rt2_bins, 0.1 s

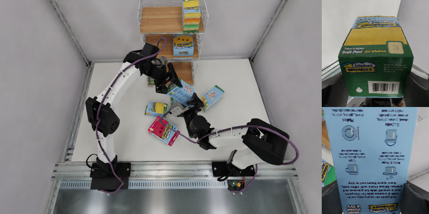R 296 -91 211, 97 22 8, 9 -66 75, 68. L 316 -23 268, 2 -74 -67, 10 -67 74, 67. Camera -158 15 939, 49 3 -87, 0 -100 -4

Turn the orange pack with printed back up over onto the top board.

0 128 128 128 128 128 128 157 128 128 128 128 128 128 174
